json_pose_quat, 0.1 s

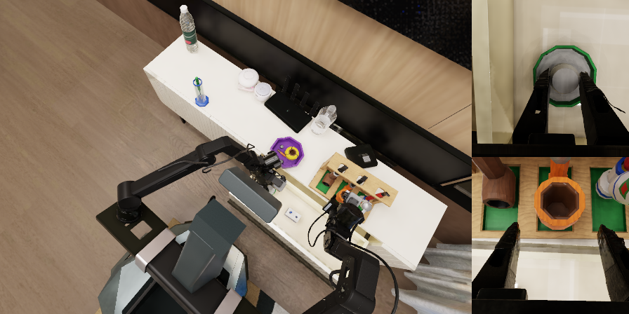R 474 -271 243, 78 2 -63, 4 -100 1, 64. L 388 -21 81, 3 -49 -87, -100 -6 0, 28. Camera 120 -45 1140, 25 21 -94, 64 -77 0
{"right": {"position": [0.474, -0.271, 0.243], "rotation": [0.005, -0.903, -0.019, -0.430], "gripper": 0.064}, "left": {"position": [0.388, -0.021, 0.081], "rotation": [0.174, 0.704, -0.662, 0.188], "gripper": 0.028}}

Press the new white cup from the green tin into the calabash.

{"left": {"position": [0.386, -0.020, 0.099], "gripper": 0.000}}
